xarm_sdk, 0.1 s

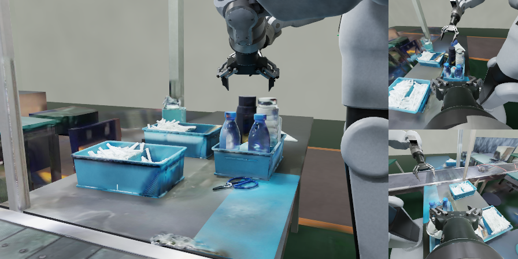R 416 -116 299, 22 73 -65, 96 -28 1, 100. L 299 148 274, 16 -75 -64, -98 -21 -1, 100. Camera 52 1022 352, 41 -89 -20, -91 -41 0
right.set_servo_cartesian([415.8, -116.3, 298.7, 179.4, -49.8, 74.3])
right.set_gripper_position(832)
left.set_servo_cartesian([298.5, 147.5, 273.9, -179.3, -50.2, -78.6])
left.set_gripper_position(838)

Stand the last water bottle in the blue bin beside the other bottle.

finish()
